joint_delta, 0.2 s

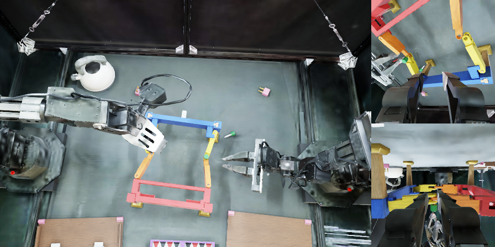R joints 7 10 78 14 -73 0, 7 -137 82, 11 96 -27, -99 12 1, 11. L joints 4 -6 17 2 52 -55, 25 59 207, 6 -44 -90, 55 76 -34, 28. Camera -184 -12 924, 35 0 -94, 4 -100 1

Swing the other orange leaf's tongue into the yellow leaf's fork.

R500500500500500500499 L490546469480585464501
